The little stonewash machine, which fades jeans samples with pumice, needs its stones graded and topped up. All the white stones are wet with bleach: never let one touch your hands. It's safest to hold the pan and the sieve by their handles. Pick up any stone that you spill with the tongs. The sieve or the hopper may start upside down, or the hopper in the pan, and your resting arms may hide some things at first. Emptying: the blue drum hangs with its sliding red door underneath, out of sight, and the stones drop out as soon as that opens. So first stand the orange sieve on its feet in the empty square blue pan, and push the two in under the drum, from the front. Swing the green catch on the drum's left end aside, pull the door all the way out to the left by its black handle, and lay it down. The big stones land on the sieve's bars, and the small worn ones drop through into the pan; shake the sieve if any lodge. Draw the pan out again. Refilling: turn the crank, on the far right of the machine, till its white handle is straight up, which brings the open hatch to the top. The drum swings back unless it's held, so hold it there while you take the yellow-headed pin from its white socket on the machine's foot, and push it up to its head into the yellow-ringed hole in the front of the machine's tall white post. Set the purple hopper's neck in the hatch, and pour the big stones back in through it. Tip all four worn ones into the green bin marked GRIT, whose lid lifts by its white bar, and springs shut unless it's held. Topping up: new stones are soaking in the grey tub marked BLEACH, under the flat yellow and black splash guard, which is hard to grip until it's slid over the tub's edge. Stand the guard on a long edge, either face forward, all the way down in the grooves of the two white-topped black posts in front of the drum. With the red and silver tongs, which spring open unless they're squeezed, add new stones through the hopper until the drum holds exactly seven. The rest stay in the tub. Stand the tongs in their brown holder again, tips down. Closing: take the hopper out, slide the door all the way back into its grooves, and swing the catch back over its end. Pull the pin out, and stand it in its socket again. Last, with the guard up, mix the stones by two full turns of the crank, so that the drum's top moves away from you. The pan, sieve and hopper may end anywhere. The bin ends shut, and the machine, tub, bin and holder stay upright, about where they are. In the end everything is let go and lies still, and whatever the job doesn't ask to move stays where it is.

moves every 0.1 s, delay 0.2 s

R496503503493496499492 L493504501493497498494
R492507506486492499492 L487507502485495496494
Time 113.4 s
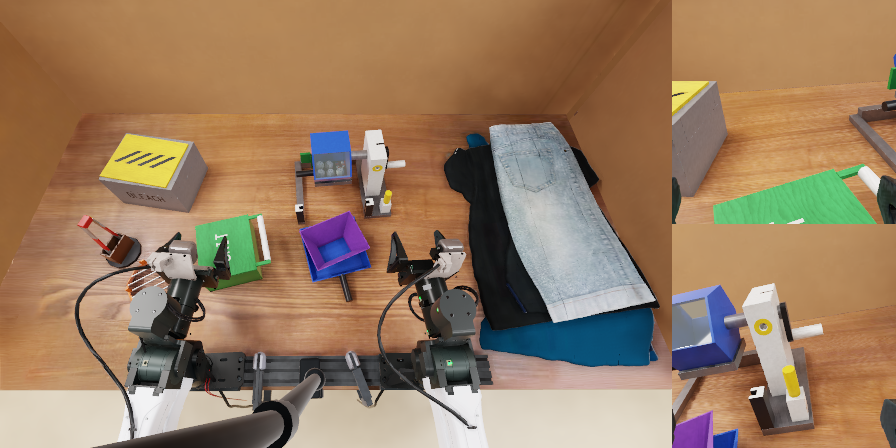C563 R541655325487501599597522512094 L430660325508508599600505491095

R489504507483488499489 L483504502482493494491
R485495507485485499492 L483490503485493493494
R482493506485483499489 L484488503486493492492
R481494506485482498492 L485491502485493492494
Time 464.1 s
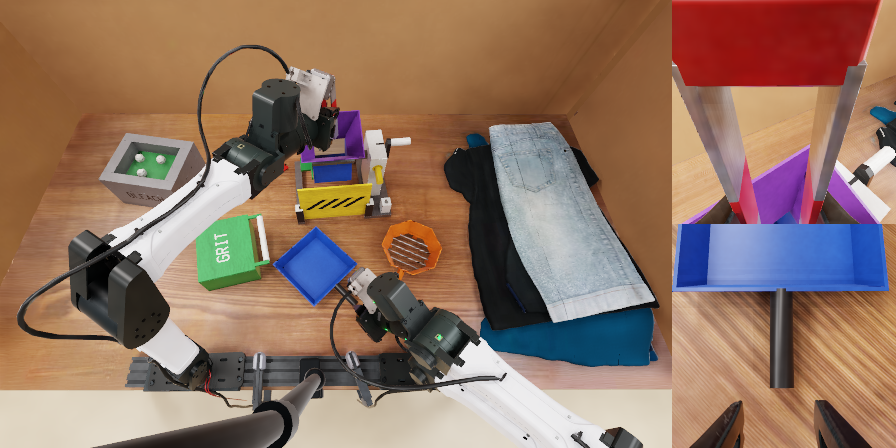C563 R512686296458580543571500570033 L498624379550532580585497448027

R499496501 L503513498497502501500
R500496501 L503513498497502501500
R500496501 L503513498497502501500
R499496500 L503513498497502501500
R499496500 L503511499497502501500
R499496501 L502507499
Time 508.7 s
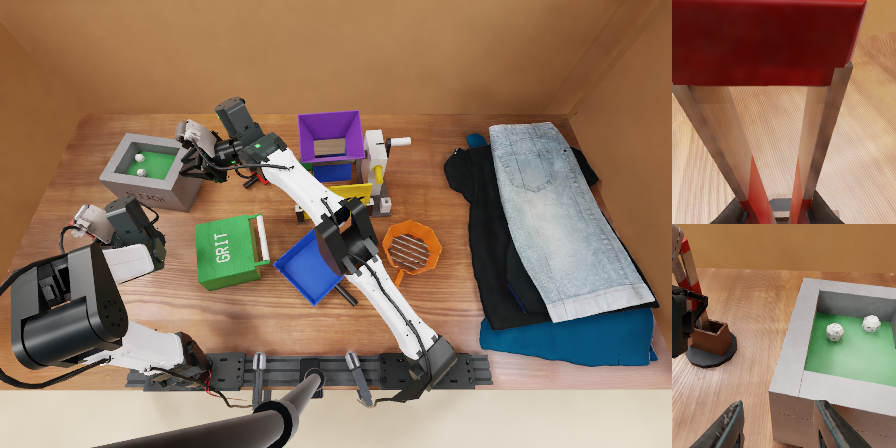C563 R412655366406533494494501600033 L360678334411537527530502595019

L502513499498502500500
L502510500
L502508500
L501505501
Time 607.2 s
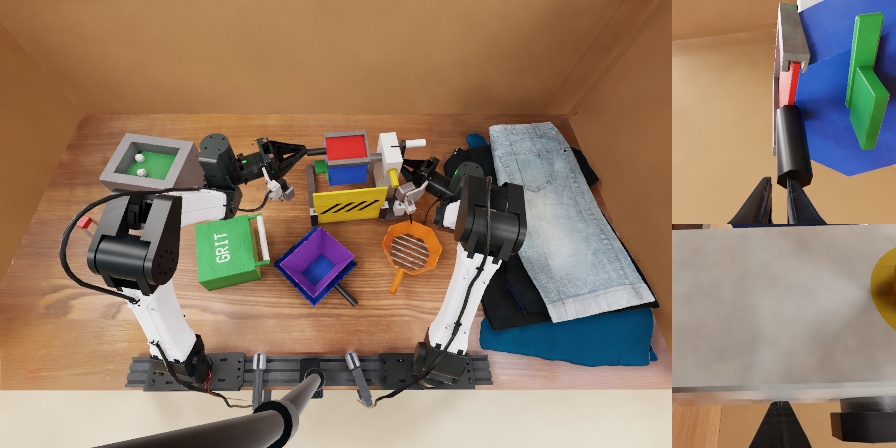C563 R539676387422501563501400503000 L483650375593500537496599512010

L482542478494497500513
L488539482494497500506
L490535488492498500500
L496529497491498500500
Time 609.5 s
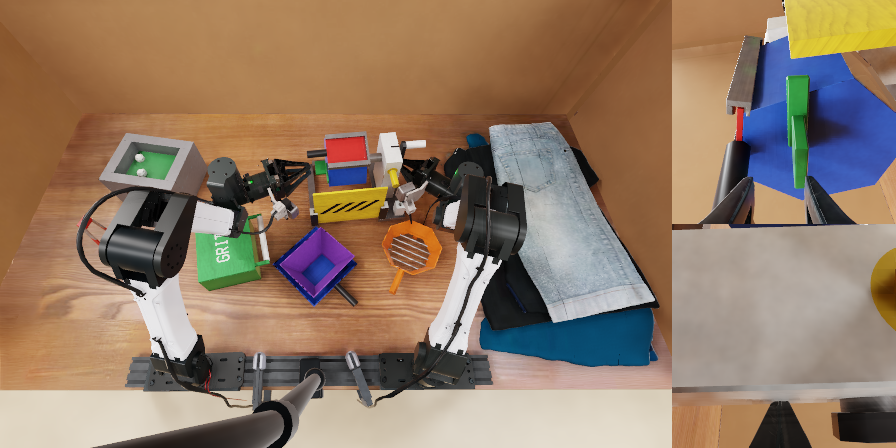C563 R539676387422501563501400503000 L484662369592500538496599511025

L495506501
L495506501
L495506501
L495506501
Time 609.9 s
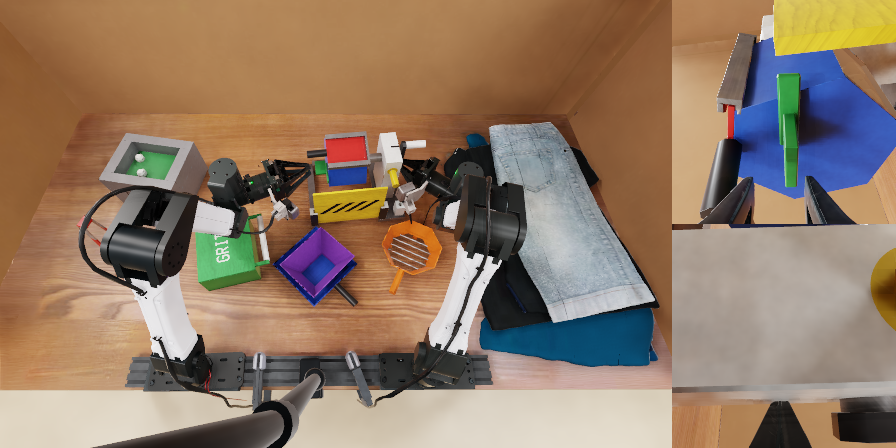C563 R539676387422501563501400503000 L484662369592500539496599510025

L495506500
L495506500
L495506500
L495506500
L495506500
L496506500
L497506499
L497506499
L497506499
L497506499
L499506500
L502505502
L506503504
L509501505
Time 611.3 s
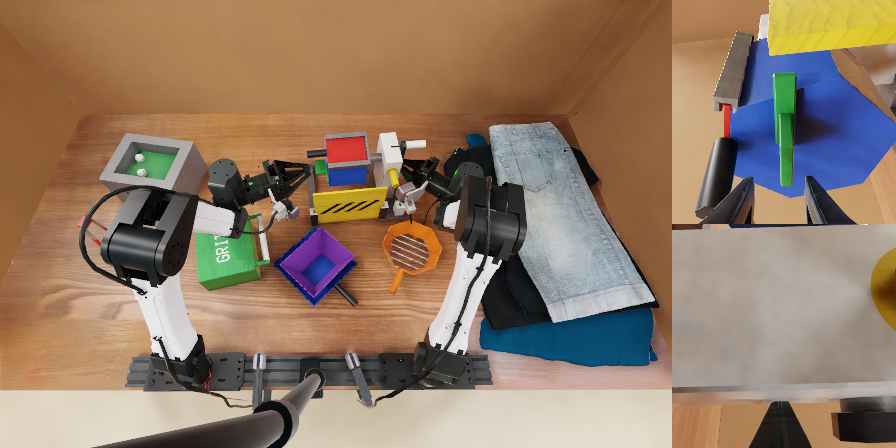C563 R539676387422501563501400503000 L484663370592501539495600508025

L512497507
L516494507
L516491507503501499500
L514491507503501499500
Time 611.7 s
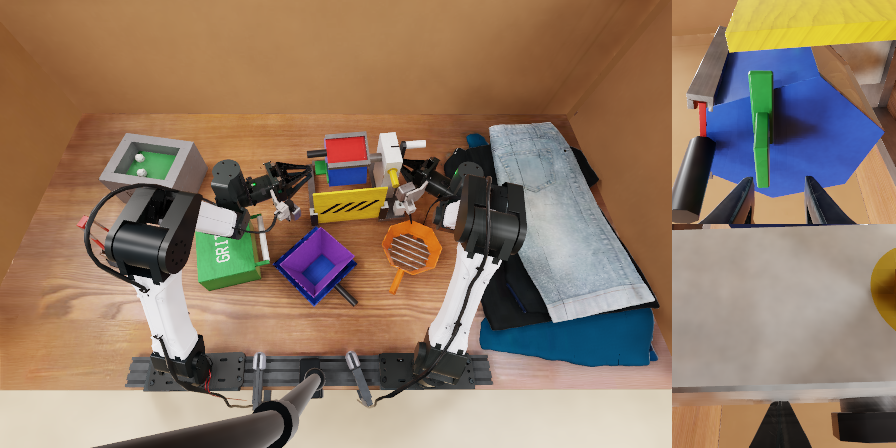C563 R539676387422501563501400503000 L486665371592503540495600506025

L512492507503500499500
L513492507503500499500
L513492507
L514491507503501499500
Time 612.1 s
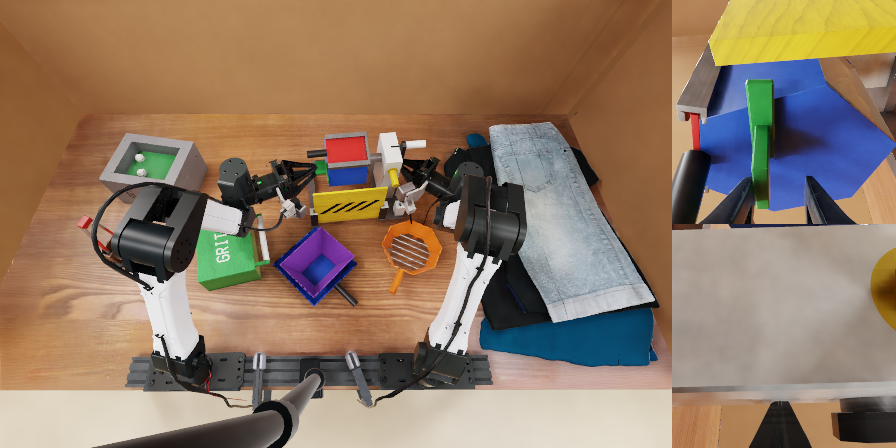C563 R539676387422501563501400503000 L489665372591502541495600506025

L510491505503501499500
L508491504
L506492503
L506492503
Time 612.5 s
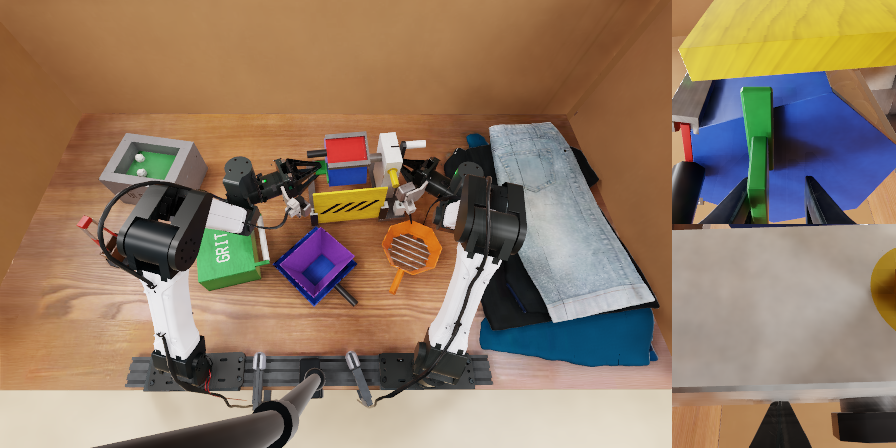C563 R539676387422501563501400503000 L490665373591502541495600506025

L506492502
L506492502
L506491502
L506491502
L506491502
L506491502
L506491502
L505493502
L503496501
L501498500
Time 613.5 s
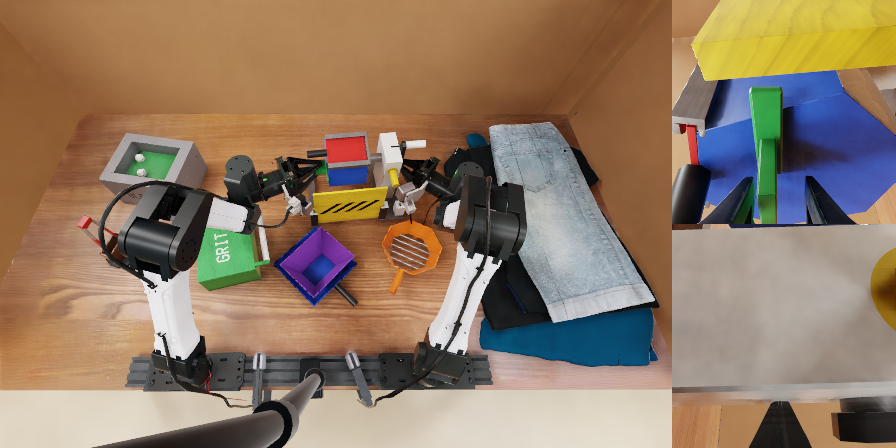C563 R539676387422501563501400503000 L492664374592501540496600508025

hold
hold
L501499500500500500485
L501499500500500500485
L501499500500500500492
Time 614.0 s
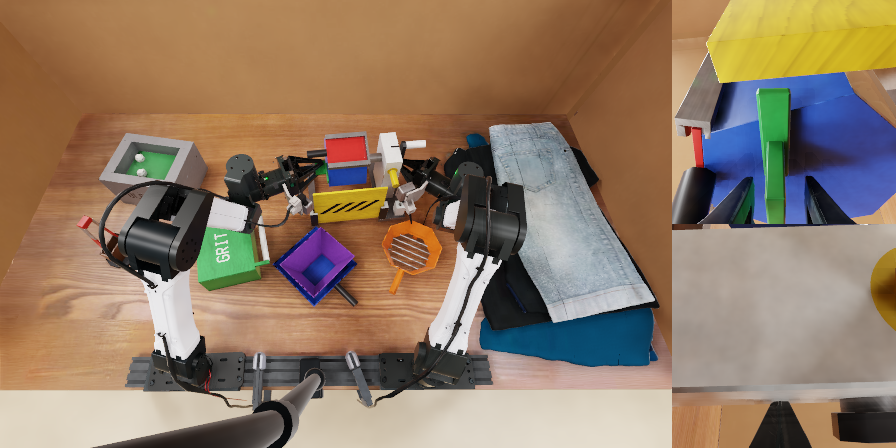C563 R539676387422501563501400503000 L492663374592501540496600508015

hold
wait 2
L500499500493500497500
L500499500486500493500
L500499500480501491500
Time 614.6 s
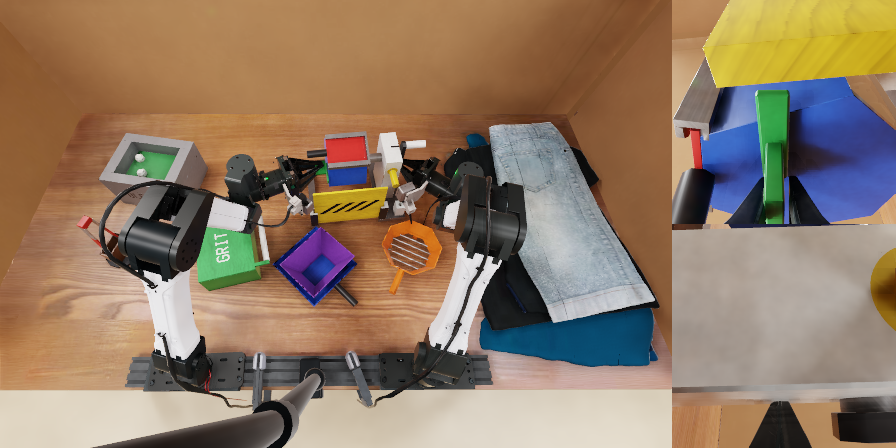C563 R539676387422501563501400503000 L492664374592501540496600507010

L500499500477501489500
L500499500476501488500
L500499500475500488500
L500499500475500488500
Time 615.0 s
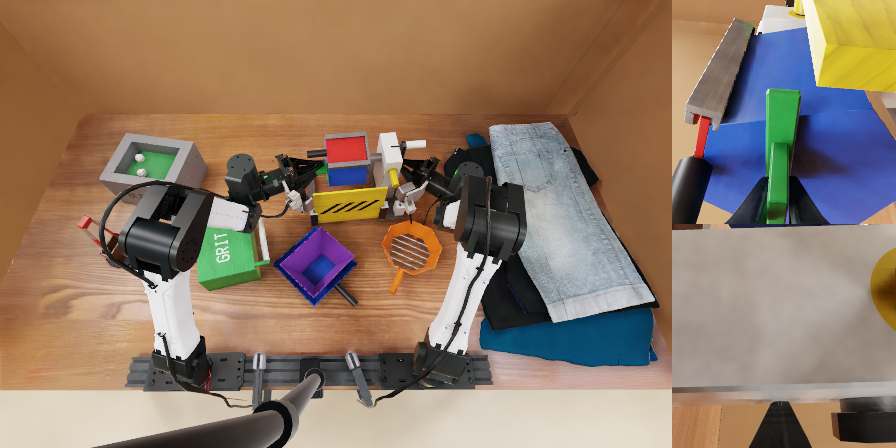C563 R539676387422501563501400503000 L492663374592501540505599486010

L500499499475501488500
L500499499475501488500
L499499499475501488500
L499499499475501488500
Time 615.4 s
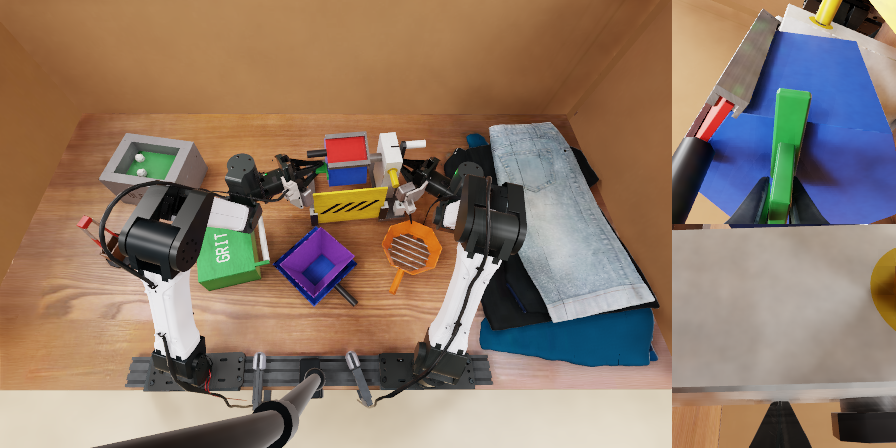C563 R539676387422501563501400503000 L492664374592501540516591462010

L500499499475501488500
L499499500475500488500
L499498500475500488500
L499498499475501487500
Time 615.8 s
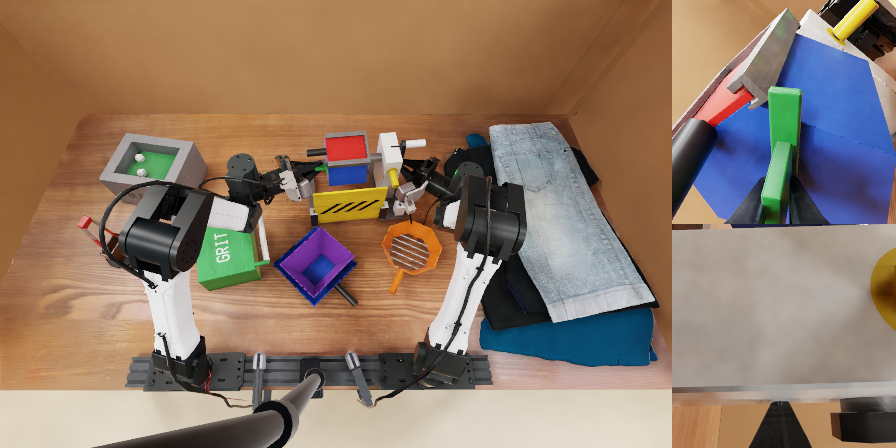C563 R539676387422501563501400503000 L492664374592501540526574438011

L499498499475501487500
L499498499475501487500
L499498499475500488500
L499498500475500488500
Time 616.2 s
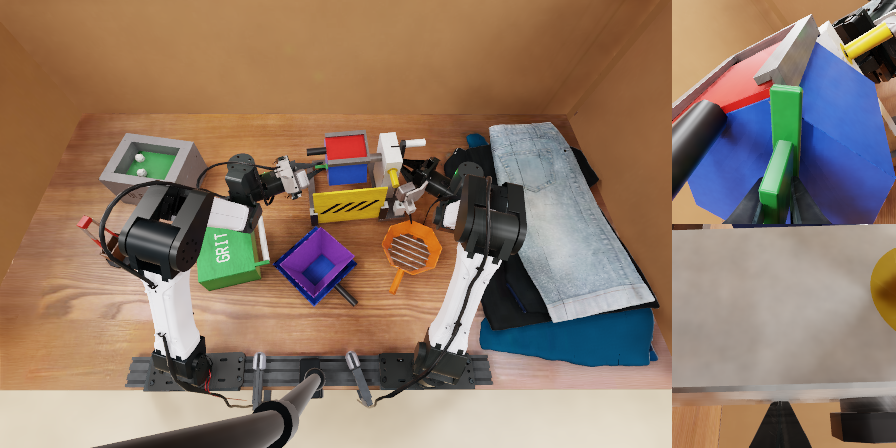C563 R539676387422501563501400503000 L492664373592501540532556424012

L499498500475500487500
L499498500475500487500
L499498500475500487500
L499497501482499491500
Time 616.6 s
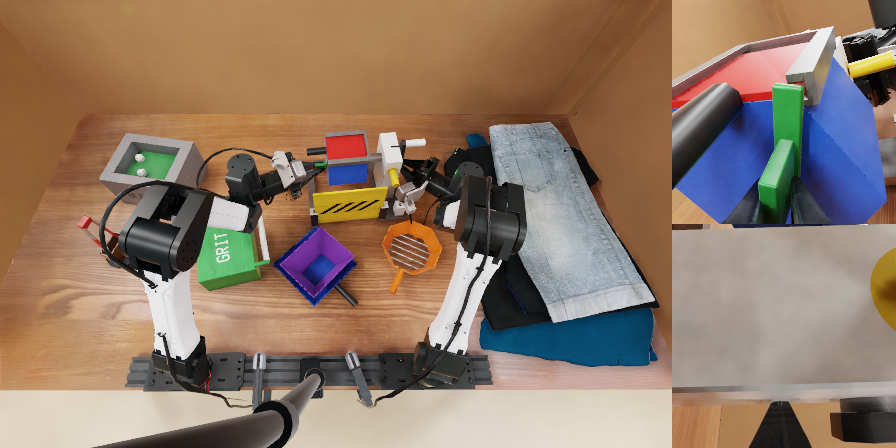C563 R539676387422501563501400503000 L492664373592501539537531412012

L499497501489499494500
L499497502495499497500
L499497502498498498500
L498497502498498498500
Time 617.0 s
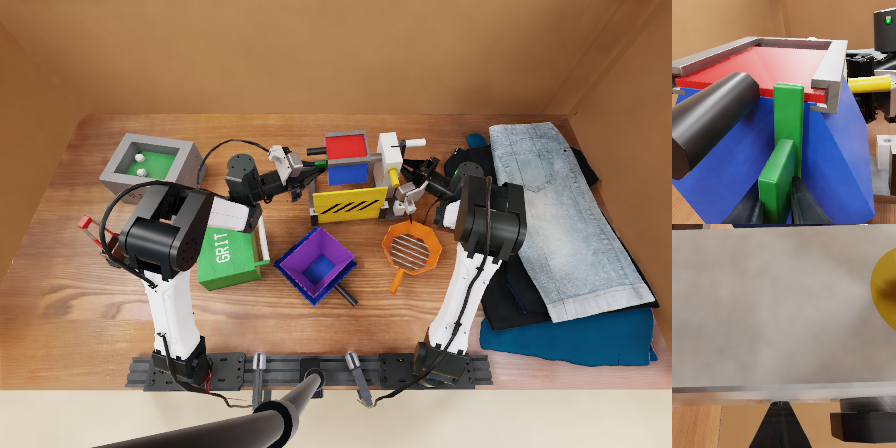C563 R539676387422501563501400503000 L493664373592500538538517409013

L498497502498498498500
L499497502
L499497502
L499497502
L498497502
L498497502
L498497502
L500498500499504498495
L501499499499509499505
L501499499499508499500
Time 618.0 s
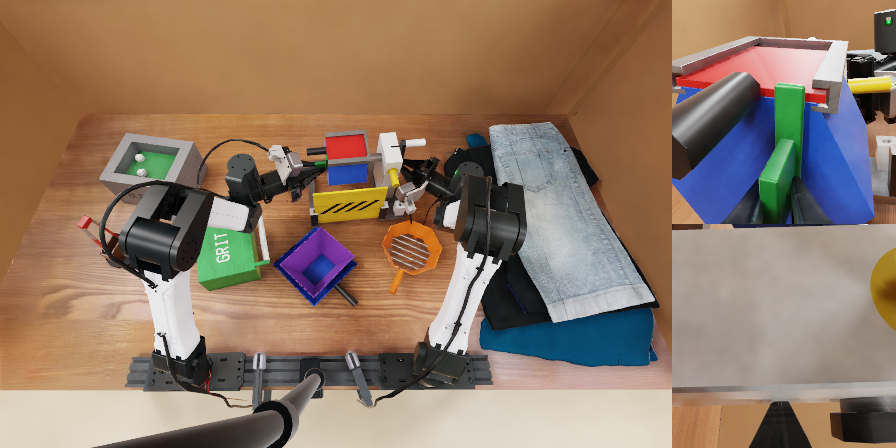C563 R539676387422501563501400503000 L493664373592500538538516409013

L501499499499506499500
L501499499500503499500
hold
hold
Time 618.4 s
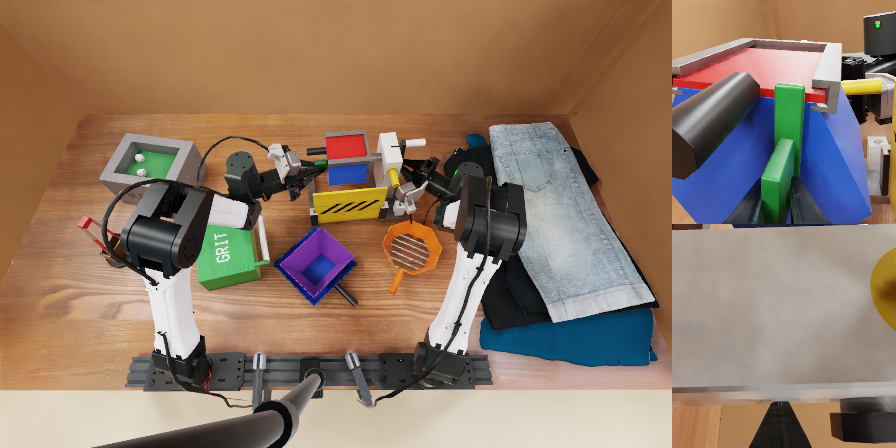C563 R539676387422501563501400503000 L493664373594500534533515407012

hold
R495500499500498500500 L496499504500500500500
R490500497500496500500 L492499507500498500500
R486500496500495500500 L487499510500496500500
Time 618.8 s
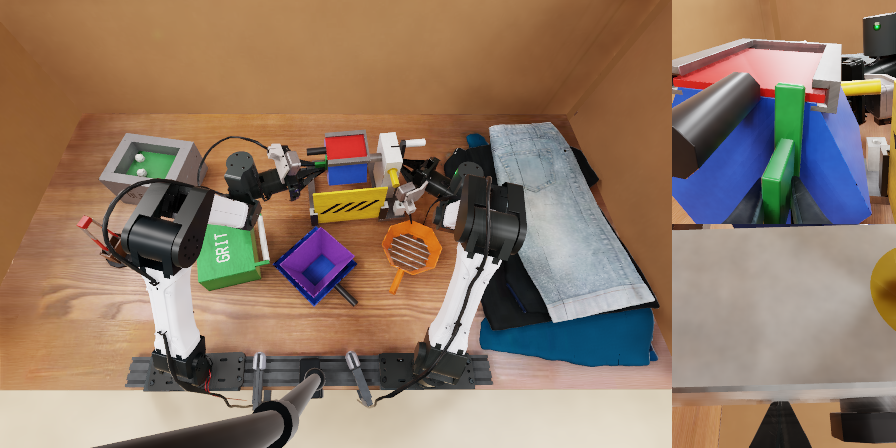C563 R539676387422501563501400503000 L493664373594499533533514407012

R481500495500493500500 L485499513500494500500
R476499494501492500500 L481499516500492500500
R472499493501491500500 L476499519500491500500
R467499493500490500500 L471499521500490500500
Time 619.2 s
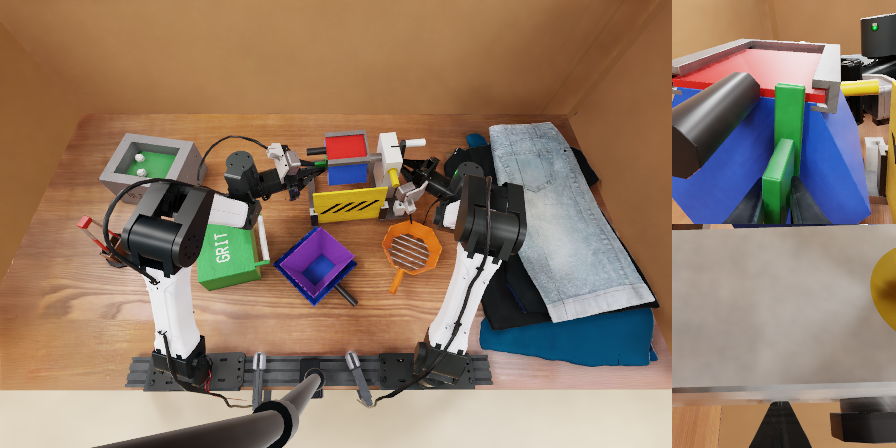C563 R539676387422501563501400502000 L493664373595499533532514406012

R462500492500489500500 L466499523500488500500
R460500493500489500500 L464499523500488500500
R458500493500489500500 L462499524500488500500
R458500493500489500500 L462499524500488500500
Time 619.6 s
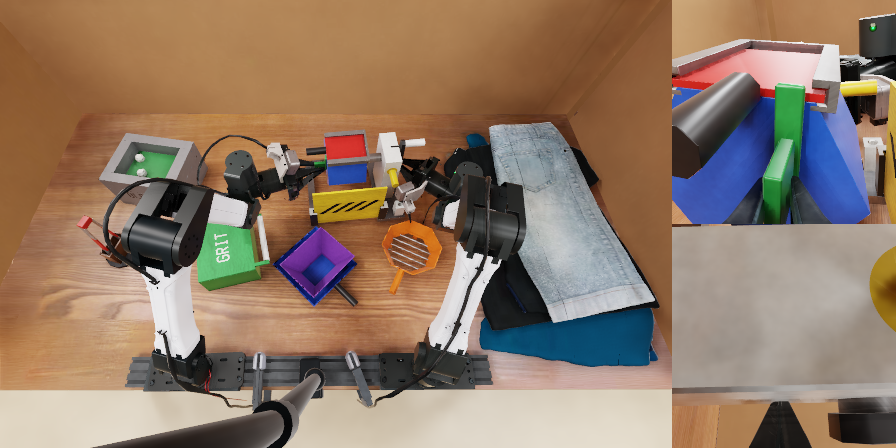C563 R538676388423500563501400502000 L491664373595499532531514406012

R459500493500489500500 L463499524501487500500
R460500493500489500500 L464499524501487500500
R460500493500489500500 L464499524501487500500
R459500493500488500500 L463499524501487500500
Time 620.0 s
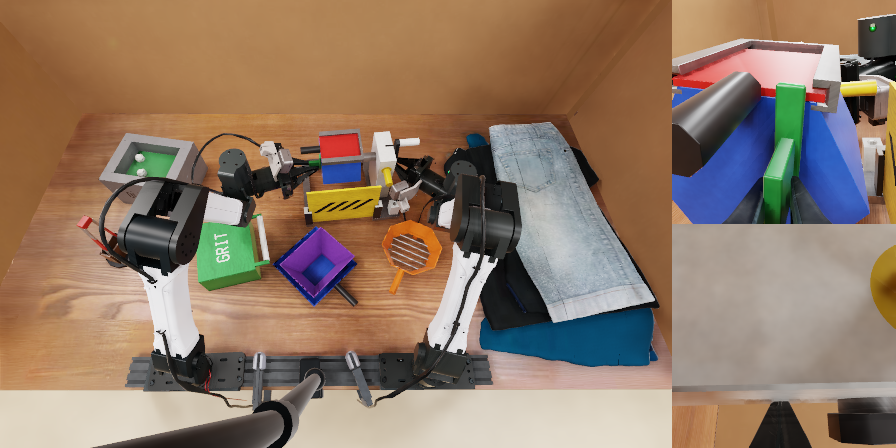C563 R535676389423500563501400501000 L488664374595499531531513406012

R458500493500488500500 L463499524501487500500
R458500493500488500500 L462499524500487500500
R458500493500488500500 L462499524500487501500
R461499492500487500500 L465499524501486501500
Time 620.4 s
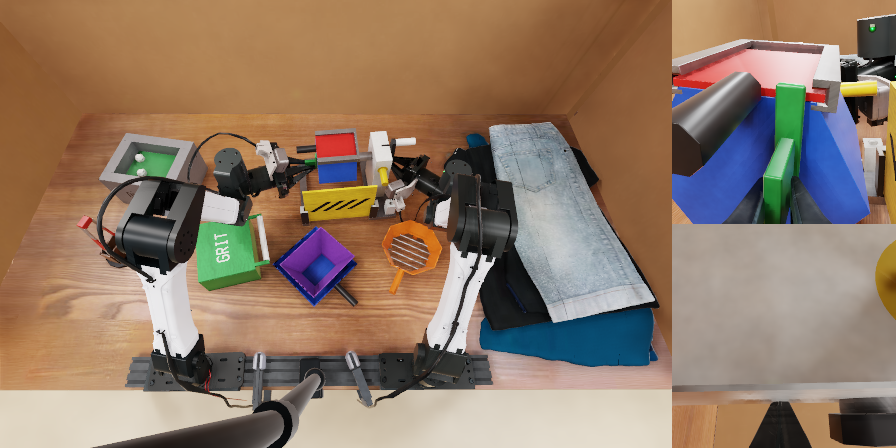C563 R532676390423500564501400501000 L485664374595499531530513406012

R463499491500487500500 L468499523501486500500
R465499490500487500500 L469499523501486500500
R465499490500487500500 L470499523501486500500
R465499490500487500500 L470499523501486500500
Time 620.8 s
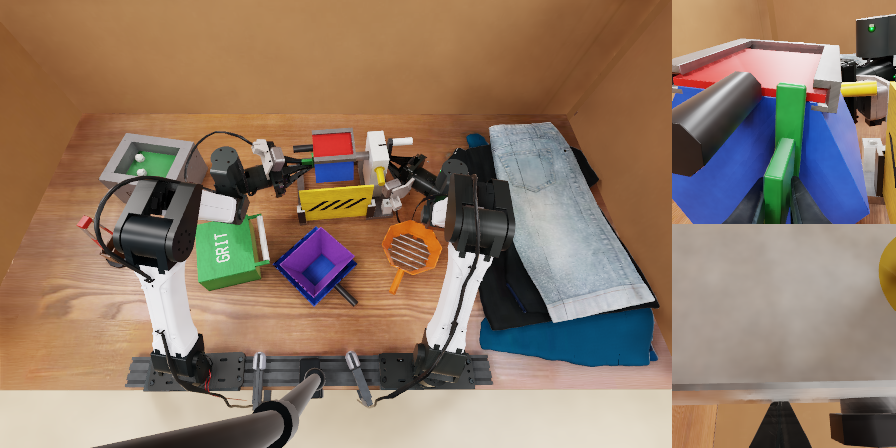C563 R531676390423500564501400502000 L484664375595499530530513406012

R465499490500487500500 L470499523501486500500
R472500493500489500500 L476499518501489500500
R477500495500491500500 L481499515501491500500
R480500496500492500500 L484499513501492500500
R483500497499494500500 L487499511501493500500
R485500498499494501500 L489499509501495501500
R488500499500495501500 L492499507501496501500
R491500499500496500500 L494499506501497500500
R492501500500497500500 L495498505502497500500
R494501501 L497499503501498501500
R496501501500498500500 L499499502501499501500
R496501501 L499499502
R496501501 L498498502
R496501501 L497499503
R496501501 L497499503
R496501501 L497498503
R496501501 L497499503
R497501501 L497499503
R497502500 L497498503
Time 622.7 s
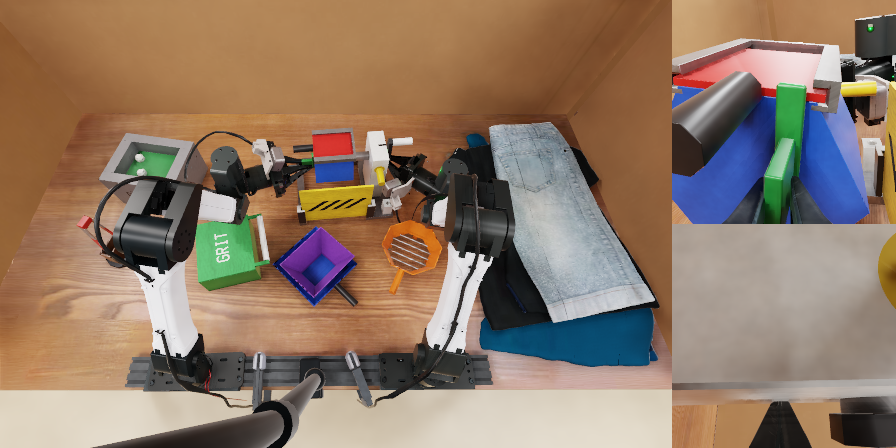C563 R531676390423500564501400502000 L484664375595499530530513405012

R497502499 L497498503
R497502499 L497498503
R497503499 L497499503
R497502499 L497499503
R497502499 L497499503
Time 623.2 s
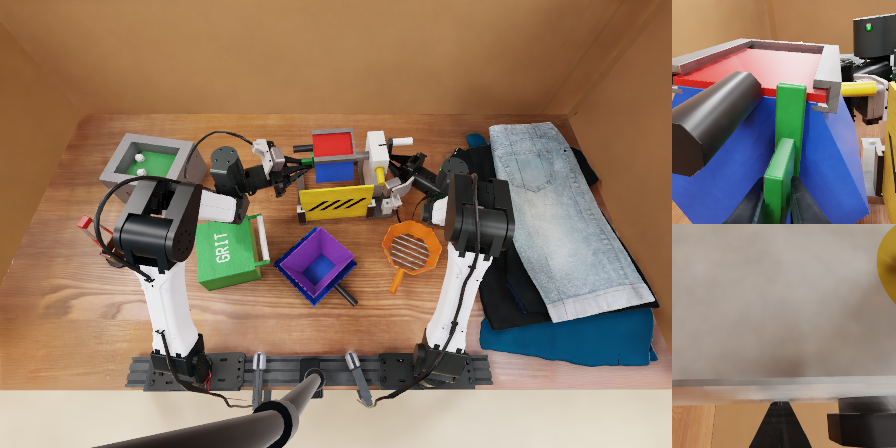C563 R531675391423500564501400501000 L484664375595499530530513405012

R497502499 L497499503
R497502499 L497499503
R497502499 L498499502
R506503493 L498499502502498500515
R516503487 L499499502502498500515
